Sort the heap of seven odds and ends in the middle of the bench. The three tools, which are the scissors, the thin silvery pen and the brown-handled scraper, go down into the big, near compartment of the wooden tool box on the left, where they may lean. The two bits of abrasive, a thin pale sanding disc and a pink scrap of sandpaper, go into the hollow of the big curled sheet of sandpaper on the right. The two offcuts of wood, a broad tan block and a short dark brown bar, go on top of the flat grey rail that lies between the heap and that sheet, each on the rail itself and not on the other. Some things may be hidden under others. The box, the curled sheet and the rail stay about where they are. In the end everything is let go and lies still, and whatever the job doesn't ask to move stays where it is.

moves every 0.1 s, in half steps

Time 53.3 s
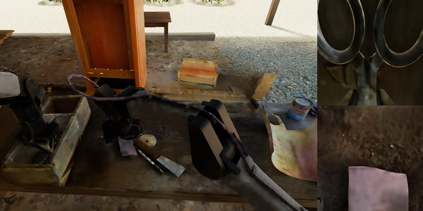C538 R469634370485590540594501534073 L410629350500600500600500500015

R508518503 L500508500
R511520502496502495500 L498508499
R513522501496502495500 L500506496
R513520499496500495500 L499504497
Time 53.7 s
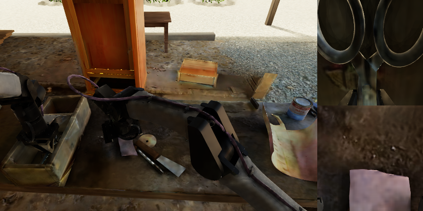C538 R468634370485590540594501534073 L410630350500600500600500500015

R508514498
R507512497
R505510496 L500500496
R504508498 L500500496
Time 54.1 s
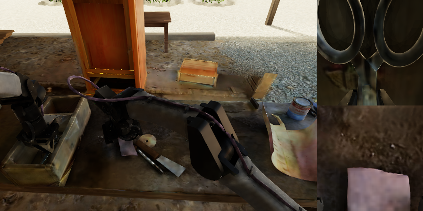C538 R469635370486591539594500534073 L410630350500600499600500500015

R504508498
hold
hold
R499496502
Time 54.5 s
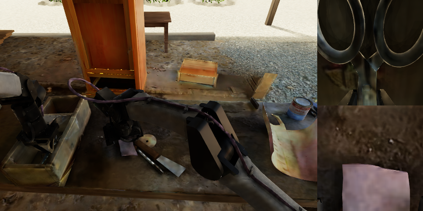C538 R470637369487591539594499534073 L410630350501600499600499500015

R498494503
R498494503
R498494503
R498494503
R498494503
R498496503
R498496503
R498494503501500503460 L500500500500500500521
R496494502501500503460 L500500500500500500521
R497496501500500500460 L500500500500500500517
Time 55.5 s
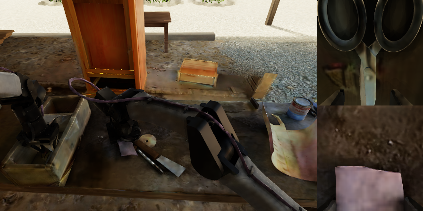C538 R470636369486591539594500534049 L410630350501600499600499500034

R497496501500500500460
R498496499500500500460 L500452500511500502500
R502504497498500499460 L499404502521500504500
R503450495502500504490 L501354503541500510500
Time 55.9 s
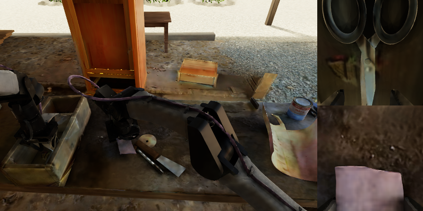C538 R469635370485591540594501534049 L410624349500600503600500500035

R503392495508500510490 L502322508558500513500
R510346495510502514490 L543352506552490512500
R513302499516502520490 L585402500537480505500
R557312496515508514490 L633472497517468496500
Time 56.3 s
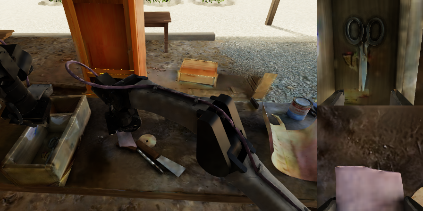C538 R470620369482589542594503534049 L418600350493595530600506504035

R604342493512516508490 L650512496505454492500
R647384489509522501490 L647516496505442492500
R656406497512526503490 L643508499508434491500
R653422502516526505490 L640514504508430491500
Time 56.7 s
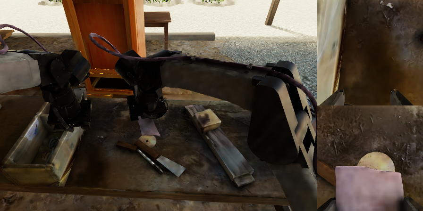C538 R494606365488590543597500525049 L447603348492596528598502521035

R648428502517526506490 L640514511513430491500
R649438500520524506490 L636528513514430490500
R652448500520524506490 L633540511514430490500
R656460497521524504490 L633548511514430490500
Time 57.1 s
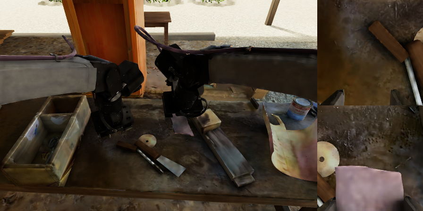C538 R521601363495589546599500512049 L472609349488595528589497546035

R655468499519522503490 L635552512514432490500
R656472497521520501490 L621550511514438492500
R654474496519520500490 L603548509512442493500
R655476494519518500490 L569536506510454495500
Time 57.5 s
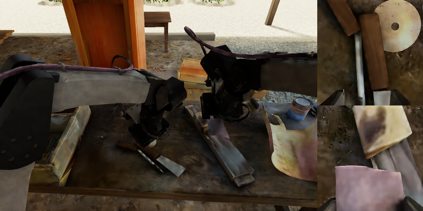C538 R548601361503587550600498497049 L495619350486595528574491567035

R651478494517516499490 L546526506508464498500
R650482491517514499490 L517512504506476502500
R648484490517514499490 L502504504505484503500
R647494489515512498490 L493500500504492505500
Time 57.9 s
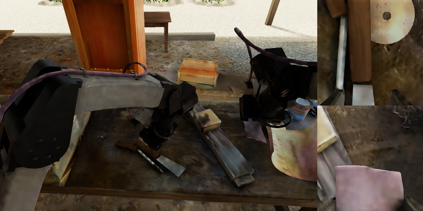C538 R577601358511585552598497483049 L499621351485595528565488575035

R646502491515510498490 L493500500503496507500
R645508492515510498490 L493500500503498507500
R644512494515508498490 L494500501503500507500
R620518501517504496490 L496500502
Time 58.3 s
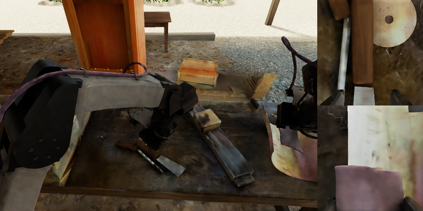C538 R604606354519584551595497469049 L499621351483594529564488576035

R601526505518502495490 L497502501
R565528510515498495490
R544526513514496497490
R521506518514494497490
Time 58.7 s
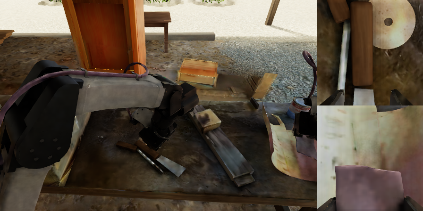C538 R616612352522582552594497466049 L499621351482594530564488576035

R507492519514494497490
R499488516511496498490
R498490511508496498490
R497492508507498500490
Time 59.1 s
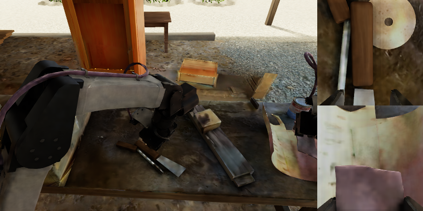C538 R617612354522581554594497467049 L498621351482594530564488576035

R497494508507498500490
R498494506506498499490
R498496503
R499494502
